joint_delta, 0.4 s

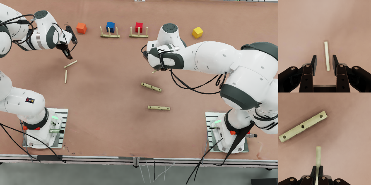R joints 118 25 -66 -134 39 140 -106, 321 -122 97, -1 5 -100, 78 62 3, 8. L joints -9 1 -2 -154 -14 155 61, 409 431 77, 0 -9 -100, -87 -50 4, 35. Camera -315 0 1169, 40 -1 -91, 2 -100 2

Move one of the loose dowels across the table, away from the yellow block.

R442576589623488439432492 L510437504416622511351501
